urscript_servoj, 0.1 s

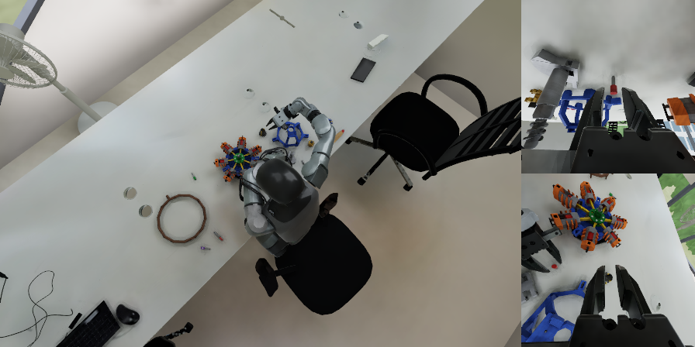R joints -65 -74 71 44 51 -44 67, 323 -217 150, 30 71 -64, 92 -5 38, 13. L joints -109 -18 -121 37 28 -13 -32, 229 -187 32, 36 -35 -87, 70 71 1, 24. Camera -76 196 1235, 23 -20 -95, -68 -74 -1
servoj([-1.1427, -1.2966, 1.2457, 0.7629, 0.8949, -0.7697, 1.1681]) # right
rq_move(213) # right
servoj([-1.9056, -0.3205, -2.1185, 0.6394, 0.4870, -0.2285, -0.5664]) # left
rq_move(179) # left

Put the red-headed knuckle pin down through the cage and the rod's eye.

rq_move(212) # right
servoj([-1.9063, -0.3245, -2.1202, 0.6403, 0.4878, -0.2273, -0.5700]) # left
rq_move(184) # left
